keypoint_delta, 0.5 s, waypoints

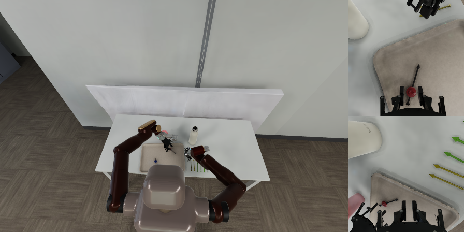R 113 1151 537, -19 92 33, 28 38 -88, 13. L -18 1192 622, 47 86 -18, -36 0 -93, 28. Camera 1232, 1 77 63, 100 -1 0

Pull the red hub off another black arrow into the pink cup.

R495499504502502496497498503 L500500499501501503498501495
